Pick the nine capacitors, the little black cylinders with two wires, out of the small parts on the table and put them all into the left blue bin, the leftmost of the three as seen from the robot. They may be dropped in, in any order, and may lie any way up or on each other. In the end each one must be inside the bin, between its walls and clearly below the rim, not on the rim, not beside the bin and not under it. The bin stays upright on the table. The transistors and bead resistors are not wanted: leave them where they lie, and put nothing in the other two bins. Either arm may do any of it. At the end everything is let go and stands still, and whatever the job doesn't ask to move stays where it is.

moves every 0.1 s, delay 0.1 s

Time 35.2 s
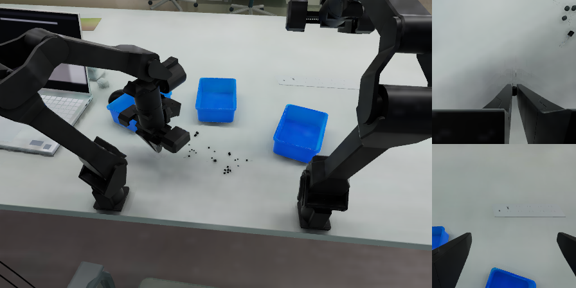C545 R562569425508565575599499490086 L460631381499600500583500444004

L492480551500479500497
L484480561500475500497
L475482565500474500497
L467486563500475500497
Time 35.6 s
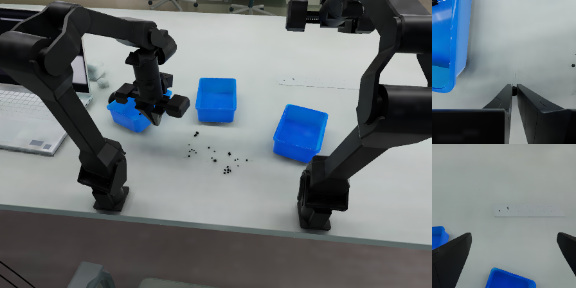C545 R562569425508565575599499490086 L455623405500600500597500475004

L463490556500477500497
L466494543500482500497
L478497525500489500497
L491499510500495500497
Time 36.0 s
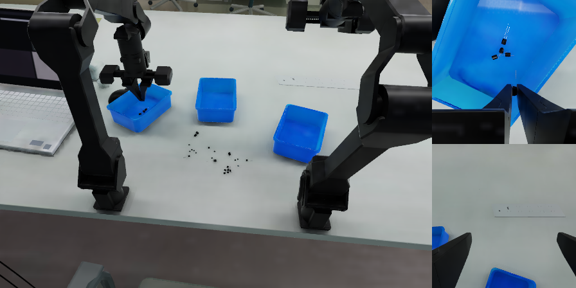C545 R562569425508565575599499490086 L443621422500600500600500500004

L498500501
hold
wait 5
L500499500500500500514
L500497501500500500513
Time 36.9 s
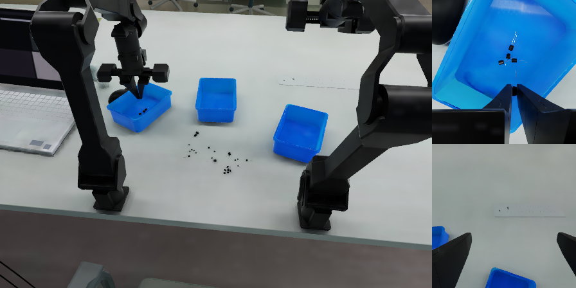C545 R562569425508565575599499490086 L442621423500600499600500502004

L500498500500500500511
hold
hold
hold
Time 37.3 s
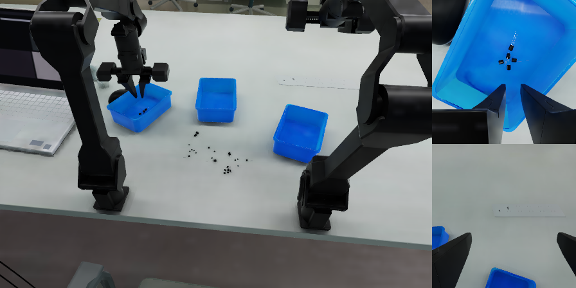C545 R562569425508565575599499490086 L442620423500600499600500502014

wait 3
L505500499500502500500
L520504496500507500500
L540507491500513500500
L555510483500518500500
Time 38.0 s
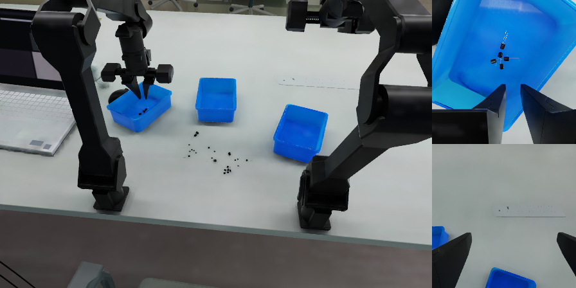C545 R562569425508565575599499490086 L450621421500600499600500492014

L562512475500521499500
L562513468500523499500
L557512464500522499500
L548510463500520500500
